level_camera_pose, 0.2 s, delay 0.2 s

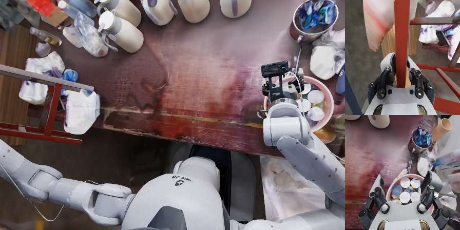R 126 727 175, 9 61 79, 98 -20 4, 102. L -960 351 116, -79 34 51, 35 93 -7, 26. Camera 954, -36 93 6, 93 36 0
R532682294509561579598480504102 L260588279421534551535593493026

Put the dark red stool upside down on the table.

R524686295510559580597475506101 L273589289432541561542590487000
